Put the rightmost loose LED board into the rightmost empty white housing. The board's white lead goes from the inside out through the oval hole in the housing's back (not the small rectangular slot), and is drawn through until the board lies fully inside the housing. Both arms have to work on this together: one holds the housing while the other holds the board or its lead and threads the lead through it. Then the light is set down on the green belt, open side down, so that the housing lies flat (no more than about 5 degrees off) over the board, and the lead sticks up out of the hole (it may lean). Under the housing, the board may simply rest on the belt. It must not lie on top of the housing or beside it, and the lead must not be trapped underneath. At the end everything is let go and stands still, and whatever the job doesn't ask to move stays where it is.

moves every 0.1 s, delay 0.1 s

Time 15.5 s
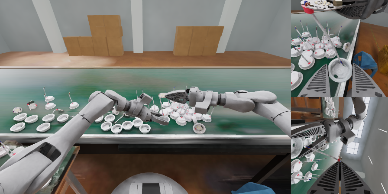C533 R528583390409514539482402493001e609575282 L530622381582554517529484406074e415576295 E500533

R498499500e508492499 L503486497499505497500
R503496504 L503489496499504498500
R501496503 L503490497499503498500
R499498502 L503491497499503498500
R499500502 L502492497499503498500
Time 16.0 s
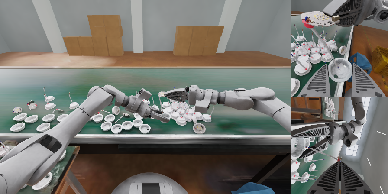C533 R527584389408514538482402493001e610573284 L531618380585552511524482404074e415572298 E500533

R500500502e507494498 L503492497500503498500
R500500502e508493497 L503493497500502498500
R502494504 L502493497499502498500e496491505
R500495503 L502495498e496491505
R499496502 L498496503
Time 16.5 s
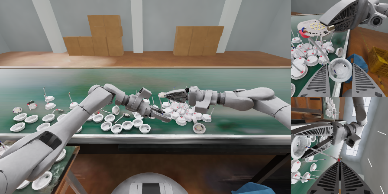C533 R528585389409514538482402493001e612571283 L532615378586550507519481404074e415570300 E500533

R499497502 L500497501
R499497502 L500498499
R499497501 L501498499
R499498501 L501498499
L501498499
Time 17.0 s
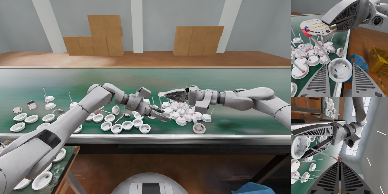C533 R528584389409514538482402492001e612571283 L532615378586550508520481404074e414569300 E500533

hold
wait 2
R498507501
R497514503
R500514501
R502509499
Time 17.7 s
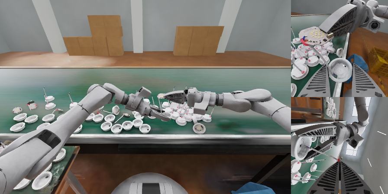C533 R527588390408514538482402492001e611572283 L532615378586550508519481404074e414569300 E500533

R504510497
R504511497e506498494
R505513496e507497494
R507510497
R503515499495502495500
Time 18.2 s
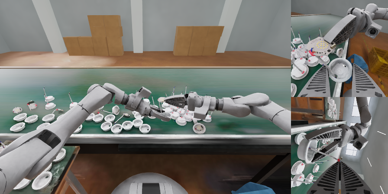C533 R528593388408513538483402492001e613572282 L532614378586550508519481404074e414569300 E500533

R500522499489503491500
R500520498487502489500
R501519498488502488500
R503513495491502490500
R506512488492502491500
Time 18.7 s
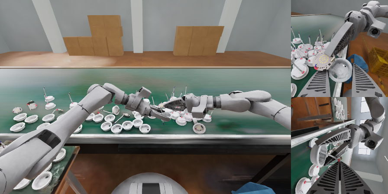C533 R528602387414534537468406512001e615569281 L532615378586550508519481404074e414569300 E500533

R507512485493501492500
R507513485494501494500
R506513486495501495500
R505512490496500496500
R504511491497499496500
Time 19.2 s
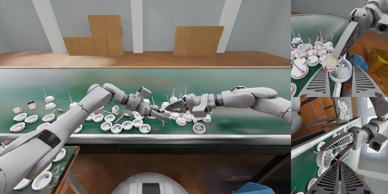C533 R529604382418545536461411523001e620565277 L532615378586550507520481404074e414569300 E500533

R504511490497499496500
R504512489497500496500
R504512490497500496500
R503506493497500497500
R502503494497500498500
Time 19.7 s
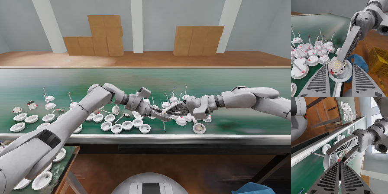C533 R531608378420551533456414527001e622564276 L532615378586550508520481404074e414569300 E500533

R502501496
R502501498
hold
hold
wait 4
R500500500500500499514
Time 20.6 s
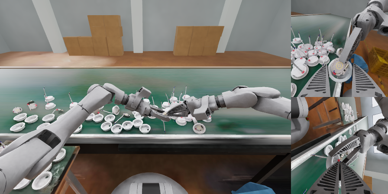C533 R531608377421552532456415528001e622563275 L532615378586550508519481404074e414569300 E500533

R500500500500500499510
R500499501500500500505
hold
hold
hold
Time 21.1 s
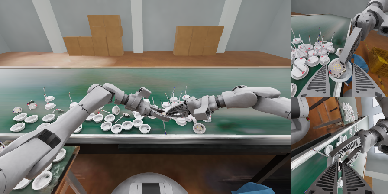C533 R531609377421553532455415528010e623563275 L532615378586550508519481404074e414569300 E500533

R507494497
R515489493
R523486492
R525485490
R517492490505496499520 L500499500493498498500
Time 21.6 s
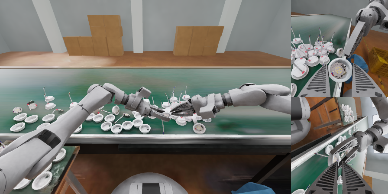C533 R538603374421552532455415528010e625560273 L532615378586550508519481404074e414569301 E500533

R510501491511493499520 L499497500485495496500
R505507491512491499511e494514498 L498497501482494495500e504492510
R502508489511491499500e491517501 L499497500481494495500e504491510
R498511487510491500500 L497499503482494496500
R498512488510490500500 L498497502482494496500
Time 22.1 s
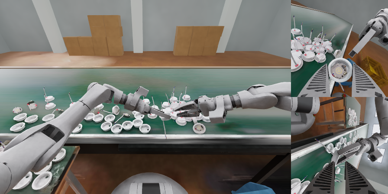C533 R542603372418548532451413504030e624562272 L532613378590545502525455414074e416567303 E500533

R497510490511490500500 L499496500481494495500
R495508491511490501500 L500496500481494495500
R493510491511490501500e500501498 L500496500481495495500
R492510493511491500500e503498497 L500496500482495495500
R496504500513492499500 L500495500483495495500
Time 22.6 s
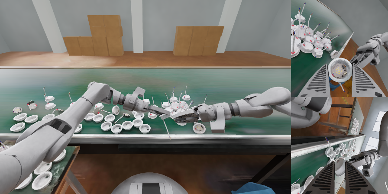C533 R540610367413542526452415478030e621567272 L531611379593537498527428436074e420565307 E500533

R494505499511493500500 L500497500485495496500e502492506
R493504499508495500500 L500498500488496497500e500492505
R495504498506496500500 L496501501491497499500
R496504498505496500500 L497500500492498499500
R496504499505496500500 L499499500493498498500
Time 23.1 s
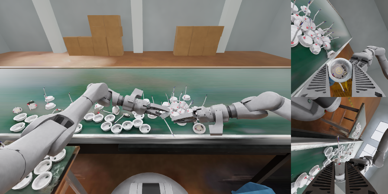C533 R538613366411539522455420460030e621568272 L531610379595531497527414457074e422562310 E500533

R496503500505497500500 L500498500494498498500
R496502501505497500500 L500498499493498498500
R496503499504497499500 L500499499494498498500e498493503
R498501500503499500500 L500500499496499499500e497493502
L495503504
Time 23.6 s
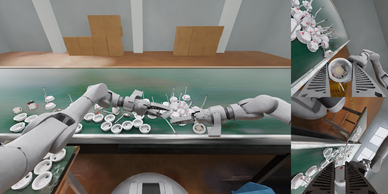C533 R536614366410538521456424452030e620568272 L532609378596527497525409466074e423561311 E500533

L497501502
hold
L499502499
hold
hold
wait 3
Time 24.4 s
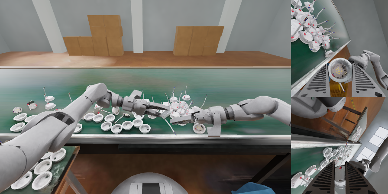C533 R536614365410538521456424452030e620569272 L531609379596527497525409466074e423560311 E500533

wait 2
R493499500495500503500
R488498500491501505500
R486496500491501505500
R489499500492501504495
R491501500492501504495
R492501501493501504500
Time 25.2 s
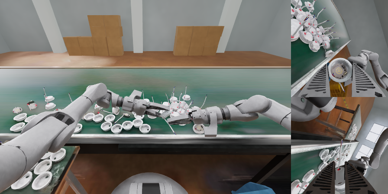C533 R531614366408534518462415464025e616571276 L531609379596528497525409466074e423560311 E500533

R493500501495501503500
R493501500495501503500
R494501500496501503500
R497500500498500501495e502496503
R498500499499500500495e503495502
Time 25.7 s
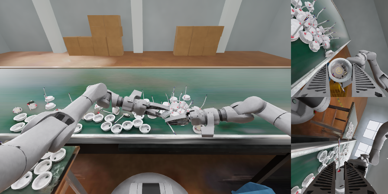C533 R528615365406531516465411470022e614573278 L531609379596528497525409466074e423560311 E500533

R502496504500501500490
R500498501500500501490
R500499500500500500493
R500500500500500500495
R499499500500500500495
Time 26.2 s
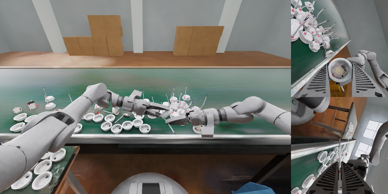C533 R529615366407531517465411470005e615572278 L531609379596528497525409466074e423560311 E500533

hold
hold
hold
R501500498500500500505
R502501496
R502502497
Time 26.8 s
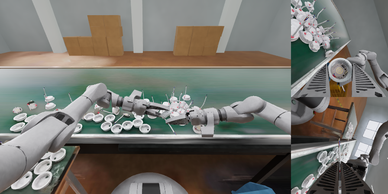C533 R529615365407532517465411470003e615572278 L531609379596528497525409466074e423560311 E500533

hold
hold
hold
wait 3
L500500500500500500523
L500500500500500500523
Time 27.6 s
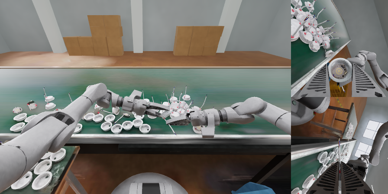C533 R529615365407531517465411470003e615572277 L531609379596528497525409466082e423560311 E500533

L500500500500500500514
hold
hold
hold
hold
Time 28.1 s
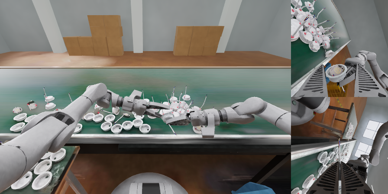C533 R529615365407531517465411470003e615572278 L531609379596528497525409466094e422560311 E500533

L488496500
L476492501
R500500500488504502500 L469491501508502501500
R500500500477507504500 L468490501515504500500
R500501499464511506500 L467490502518505500500
R499499500456514507500e500490513 L466492502518504500500e475484491
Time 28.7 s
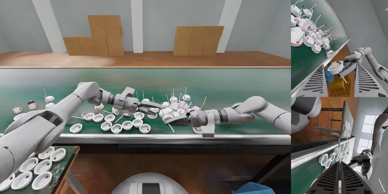C533 R529615366407531518468405498003e614572280 L517605379596528497523416451094e414557309 E500533

R499501496448515508500e513479506 L479494502511502500500e483486495
R506499501441519508500e523470499 L490493505504500500500
R511497505431523509500e529466491 L500494501
R516500507420527510500e533464484 L502495500
R519502503409530512500e534463479 L502496500
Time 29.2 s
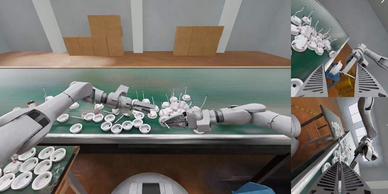C533 R524614366406530518480412544003e616568281 L511605379596529498522421443094e409553307 E500533

R520505497400531514500e534463476 L502496500
R519507489391532517500e532464475 L501497500
R517507481385533520500e528466477 Le498493502
R514512485399532523500e521476480 Le498492502
R509516491417530523500e514486483 L497499504
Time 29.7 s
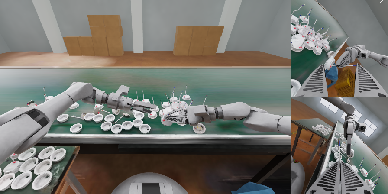C533 R529614375409534525508456589003e622561278 L512604379596528497521421443094e409552308 E500533

R504520497437526521500e507496488
R502523507460521514500 L500502499
R502524516483515505500 L500502499
R502516526492514503500
R501517525492514503500
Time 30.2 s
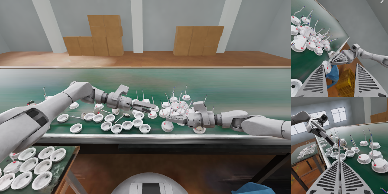C533 R533623384413531539548529583003e624560274 L512604379596528497522421443094e409551308 E500533

R501517526492514503500
R501517525492514503500 Le499493502
R501516526492514503500 Le499493502
R500509515495508502500 L497498503
R498512508497504501500
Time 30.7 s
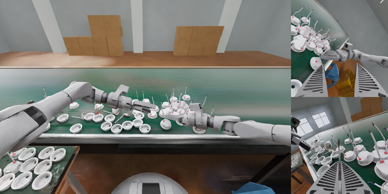C533 R534631397423534554564541565003e621564276 L512603380596528498521421442094e408550308 E500533

R500517509498505501500 L500502499
R500517508498504501500 L500502499
R499513507498503501500
R499509506499503501500
R499509502e494509498
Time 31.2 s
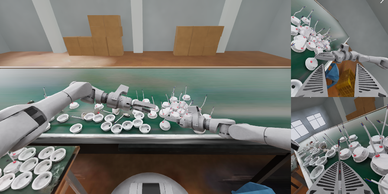C533 R535638400426535558567544559003e619567277 L512604379596528497522421443094e408549308 E500533

R500508501
R499510497
R498507498 Le499494502
R499503499 Le499493502
R499503499 L498498503
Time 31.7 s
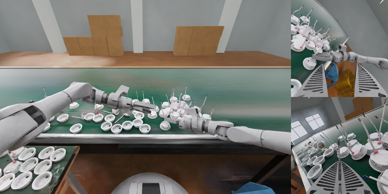C533 R535641401427535558568545558003e617570277 L512604379596528497521421443094e408549309 E500533

R499504500
R499505500
R498504499
R498502499
hold
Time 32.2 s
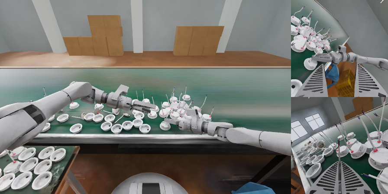C533 R535643401427535558568545558003e616571277 L512604379596528497522421443094e408548309 E500533

hold
hold
R499500499501499500518
R500500500500499500518
R500500500500500500511
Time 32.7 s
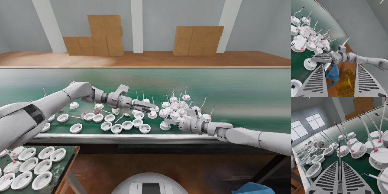C533 R535643401426535558567545559018e616571277 L512604379596528497522421443094e408548309 E500533

hold
hold
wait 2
R509493493500500500509
R517488487500500500509
R516491490500501500505
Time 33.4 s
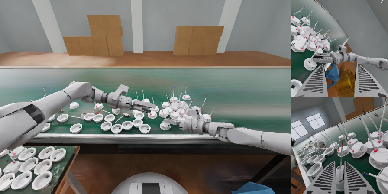C533 R537641398426535558567544559027e619568275 L512604379596528497522421443094e408548309 E500533

R521483485500501500523
R530471479500500500522
R524480487500501500511
R511494496
R502498500
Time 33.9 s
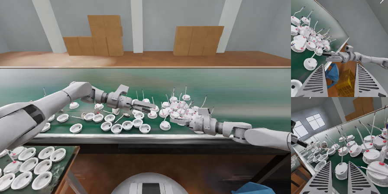C533 R546633391427535558568544559048e626561268 L512604379596528497522421443094e408548309 E500533

hold
hold
hold
hold
hold
hold
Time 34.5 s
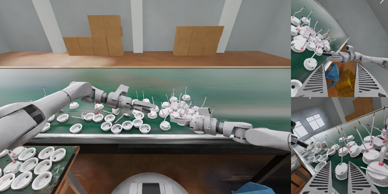C533 R546633392427535558568545559048e626561268 L512604379596528497522421443094e408548309 E500533

hold
hold
hold
hold
hold
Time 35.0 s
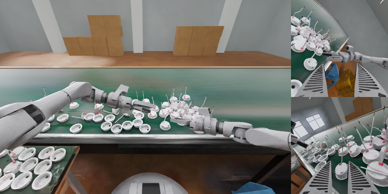C533 R546633391427535558568545559048e626561268 L512604379596528497522421443094e408548309 E500533

hold
hold
hold
hold
hold
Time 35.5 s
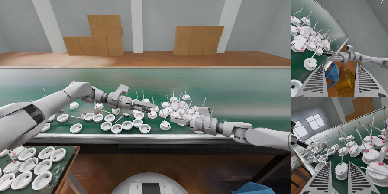C533 R546633391427535558568545559048e626561268 L512604379596528497522421443094e408548309 E500533

done
